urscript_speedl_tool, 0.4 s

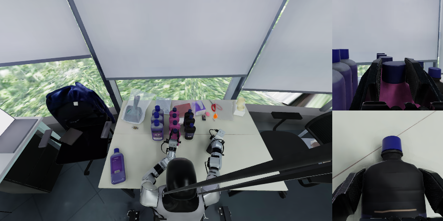R 408 989 536, 43 70 58, 80 1 -60, 73. L 58 788 490, 17 -42 89, 98 0 -19, 31. Camera 1010, 0 76 64, 100 1 0

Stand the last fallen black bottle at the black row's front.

speedl(in_tool([-0.001, 0.001, 0.000, 0.00, 0.00, 0.00]), a=5) # right
rq_move(46) # right
speedl(in_tool([-0.004, 0.001, -0.002, 0.00, -0.02, 0.01]), a=5) # left
rq_move(81) # left
